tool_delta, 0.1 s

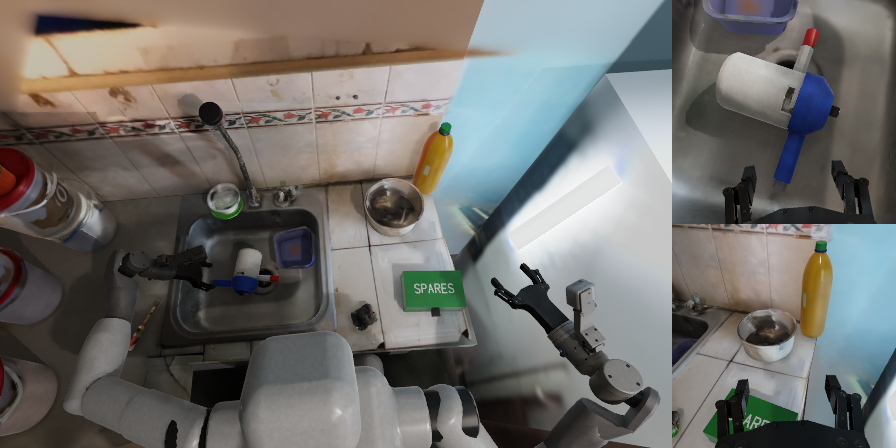R 380 757 245, -40 28 88, 91 -1 42, 72. L -438 1101 361, 55 82 15, 33 -5 -94, 72. Camera 1238, -2 89 45, 100 2 0

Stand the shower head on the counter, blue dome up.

L482499493499494502500
